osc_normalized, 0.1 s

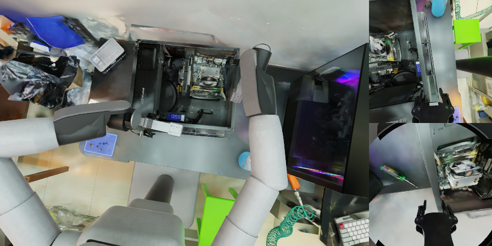R 668 -264 170, 34 -1 -94, 15 99 5, 50. L 358 46 168, -1 -18 -98, -100 5 0, 55. Camera 338 -84 1028, 6 1 -100, 16 -99 0

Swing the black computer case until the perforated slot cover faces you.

[0.000, 0.000, 0.000, 0.000, 0.000, 0.000, -0.38, -0.002, -0.002, 0.003, 0.000, 0.000, 0.000, -0.52]
